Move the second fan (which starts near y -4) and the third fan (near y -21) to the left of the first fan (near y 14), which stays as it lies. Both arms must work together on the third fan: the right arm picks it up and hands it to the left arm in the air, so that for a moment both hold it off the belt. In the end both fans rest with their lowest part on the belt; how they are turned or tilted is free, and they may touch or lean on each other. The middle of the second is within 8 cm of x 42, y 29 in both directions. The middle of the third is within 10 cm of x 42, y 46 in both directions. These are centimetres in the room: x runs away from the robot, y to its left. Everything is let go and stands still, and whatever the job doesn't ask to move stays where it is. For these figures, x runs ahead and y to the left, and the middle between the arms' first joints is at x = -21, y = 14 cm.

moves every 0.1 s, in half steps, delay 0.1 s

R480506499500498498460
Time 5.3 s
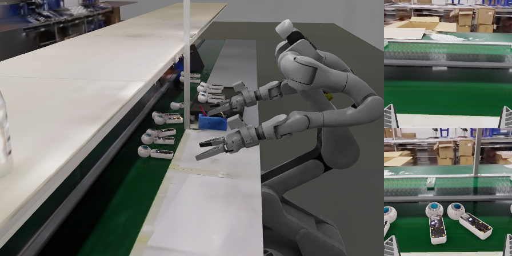C520 R522662758407534513515502599119e680616718 L506662630407536510512502599119e668611607

R462514499499498496460
R429520498501494490477
R407528499500492484500
R385532498501490480500
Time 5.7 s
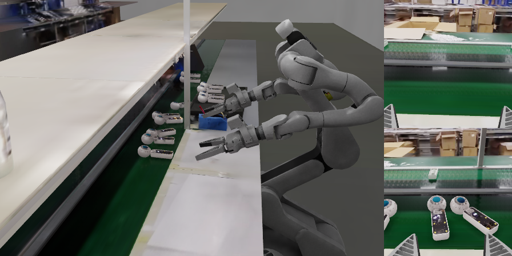C520 R514668758410541511512502599075e671629722 L506662630407536510512502599119e668611607

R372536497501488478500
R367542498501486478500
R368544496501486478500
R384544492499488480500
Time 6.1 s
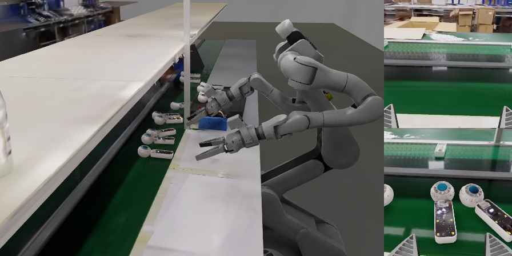C520 R489681757419559503503500600076e631657738 L506662630407536510512502599119e668611607

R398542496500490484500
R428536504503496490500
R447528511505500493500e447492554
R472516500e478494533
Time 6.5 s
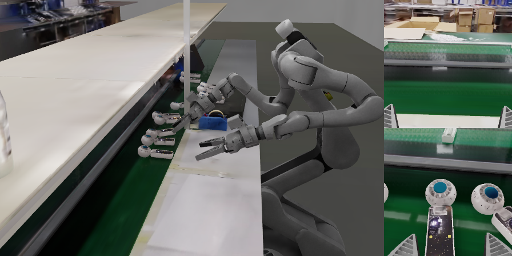C520 R474689755424565498499501600076e611660750 L506662630407536510512502599119e668611607

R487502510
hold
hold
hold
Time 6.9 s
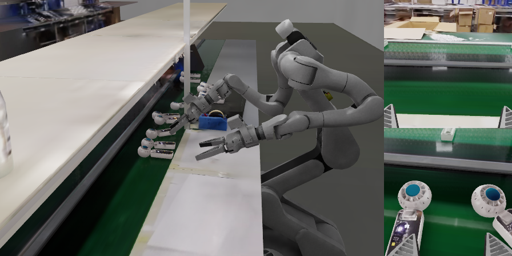C520 R473689756424565500500500600076e608659753 L506662630407536510512502599119e668611607

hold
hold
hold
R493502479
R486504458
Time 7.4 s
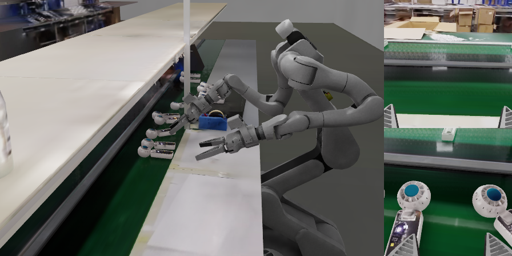C520 R472689754424565499499500600076e608659751 L506662630407536510512502599119e668611607

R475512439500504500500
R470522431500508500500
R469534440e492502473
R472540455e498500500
